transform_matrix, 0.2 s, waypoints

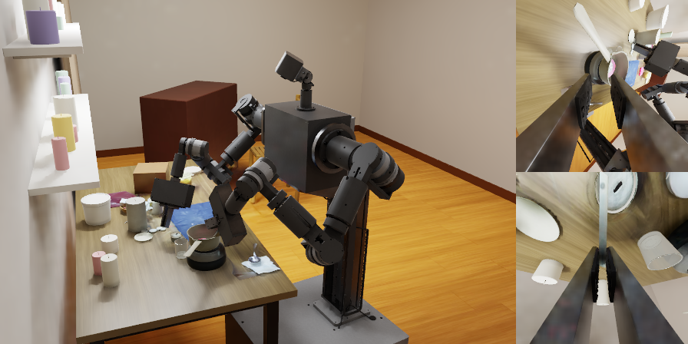R 541 -198 86, 38 27 -88, -57 82 1, 6. L 484 157 207, 0 -70 -72, 0 -72 70, 19. Base. Head -32 60. Camera 972 1347 861, -44 -83 -34, -88 47 0
right matrix: -0.729 -0.568 0.382 0.541 -0.497 0.823 0.274 -0.198 -0.470 0.010 -0.883 0.086; gripper: 0.006
left matrix: 1.000 0.000 -0.001 0.484 -0.001 -0.715 -0.699 0.157 -0.001 0.699 -0.715 0.207; gripper: 0.019
base: 0.000 0.000 0.000
head: -0.550 1.049

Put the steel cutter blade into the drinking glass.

right matrix: -0.660 -0.566 0.494 0.539 -0.449 0.824 0.345 -0.184 -0.603 0.005 -0.798 0.104; gripper: 0.000
left matrix: 1.000 0.000 0.000 0.484 0.000 -0.716 -0.698 0.157 0.000 0.698 -0.716 0.206; gripper: 0.020
head: -0.548 1.046
